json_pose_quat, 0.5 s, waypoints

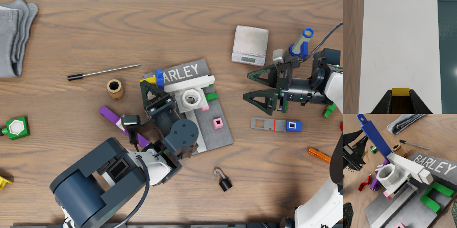R 360 -160 158, 21 95 -22, 83 -29 -48, 91. L 348 100 185, 85 53 0, -1 2 100, 15. Camera 22 38 925, 33 0 -95, 0 -100 0
{"right": {"position": [0.360, -0.160, 0.158], "rotation": [0.502, -0.713, -0.321, -0.371], "gripper": 0.091}, "left": {"position": [0.348, 0.100, 0.185], "rotation": [0.353, 0.336, 0.622, 0.613], "gripper": 0.015}}

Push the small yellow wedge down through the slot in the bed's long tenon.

{"left": {"position": [0.349, 0.100, 0.178], "rotation": [0.341, 0.340, 0.620, 0.620], "gripper": 0.000}}
